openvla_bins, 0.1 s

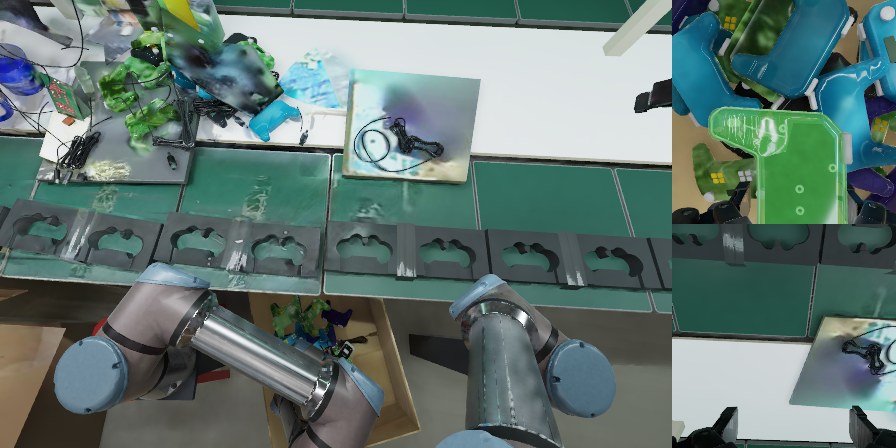R 462 -167 407, 0 -18 98, -100 -1 0, 88. L -6 568 1200, 0 33 94, -37 -88 31, 73. Camera 1507, 1 -33 -94

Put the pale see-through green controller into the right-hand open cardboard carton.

128 128 128 128 128 128 255 131 129 132 128 128 128 98
